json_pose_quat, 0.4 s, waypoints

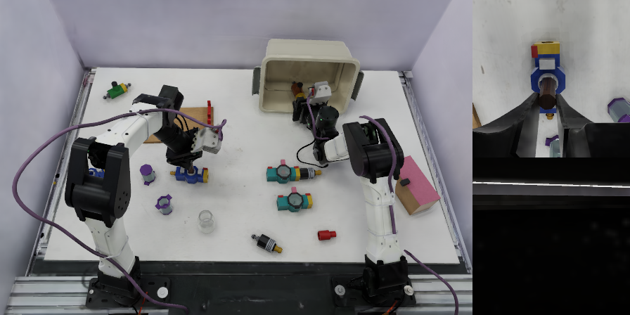R 600 -188 34, 98 20 -7, -20 98 0, 52. L 333 167 85, -5 -49 -87, -100 7 2, 15. Camera -184 49 954, 52 -1 -85, -1 -100 1
{"right": {"position": [0.600, -0.188, 0.034], "rotation": [0.677, -0.074, 0.729, 0.068], "gripper": 0.052}, "left": {"position": [0.333, 0.167, 0.085], "rotation": [0.194, 0.659, -0.707, 0.170], "gripper": 0.015}}

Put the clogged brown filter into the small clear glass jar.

{"right": {"position": [0.549, -0.199, 0.052], "rotation": [0.687, -0.073, 0.720, 0.069]}, "left": {"position": [0.327, 0.163, 0.130], "rotation": [0.191, 0.658, -0.708, 0.174], "gripper": 0.000}}
